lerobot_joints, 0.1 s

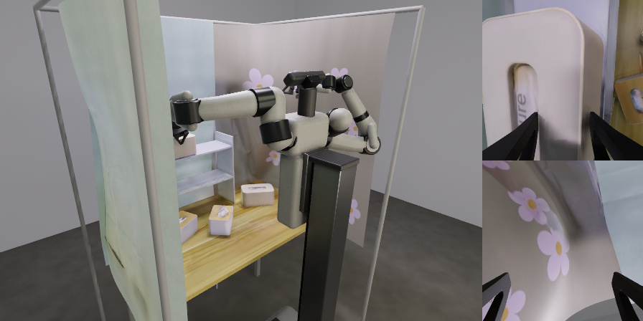R joints 30 64 123 -143 19 -50 -79, 275 -255 623, 93 0 -36, 12 94 31, 89. L joints -70 64 -57 -105 13 22 -55, 530 204 432, 40 -28 -87, -91 -3 -41, 45. Camera -629 809 795, 72 -60 -34, -64 -77 0
{"right_j1.pos": 30.5, "right_j2.pos": 63.9, "right_j3.pos": 122.9, "right_j4.pos": -142.9, "right_j5.pos": 18.6, "right_j6.pos": -50.1, "right_j7.pos": -79.0, "right_grip.pos": 99, "left_j1.pos": -69.9, "left_j2.pos": 64.5, "left_j3.pos": -56.8, "left_j4.pos": -104.9, "left_j5.pos": 13.0, "left_j6.pos": 22.4, "left_j7.pos": -54.5, "left_grip.pos": 50}

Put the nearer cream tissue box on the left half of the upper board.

{"right_j1.pos": 30.5, "right_j2.pos": 63.9, "right_j3.pos": 122.9, "right_j4.pos": -142.9, "right_j5.pos": 18.6, "right_j6.pos": -50.1, "right_j7.pos": -79.0, "right_grip.pos": 100, "left_j1.pos": -68.6, "left_j2.pos": 62.8, "left_j3.pos": -56.1, "left_j4.pos": -102.3, "left_j5.pos": 11.5, "left_j6.pos": 20.8, "left_j7.pos": -54.1, "left_grip.pos": 43}
